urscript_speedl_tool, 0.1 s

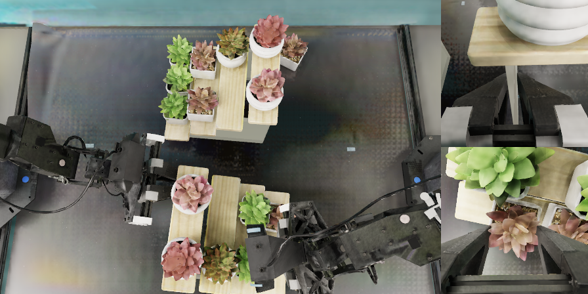R 125 699 24, -28 96 -3, -13 -1 99, 42. L -42 690 136, 92 39 -9, -10 0 -99, 7. Camera 811, 2 96 29, 100 -2 0

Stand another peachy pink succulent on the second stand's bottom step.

speedl(in_tool([0.003, -0.005, 0.002, 0.00, 0.00, 0.00]), a=5) # right
rq_move(255) # right
speedl(in_tool([0.000, 0.000, 0.000, 0.00, 0.00, 0.00]), a=5) # left
rq_move(255) # left
